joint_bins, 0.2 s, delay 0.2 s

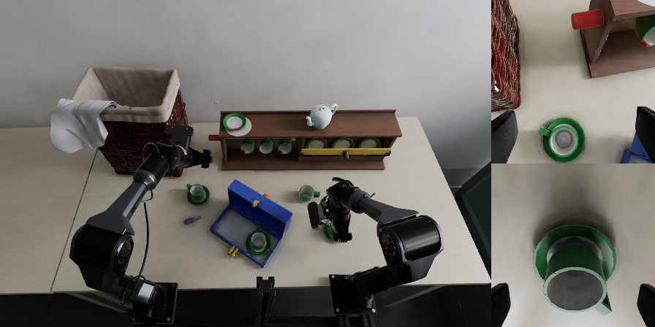R joints 15 88 -37 -14 48 -63, 203 -287 69, -1 -19 -98, 100 -5 0, 97. L joints -19 90 -69 1 40 -7, 389 173 230, 56 -17 -81, -21 -98 6, 91. Camera -158 4 998, 55 0 -83, -3 -100 -3

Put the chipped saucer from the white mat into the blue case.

128 128 127 128 128 128 250 123 152 99 125 119 138 254
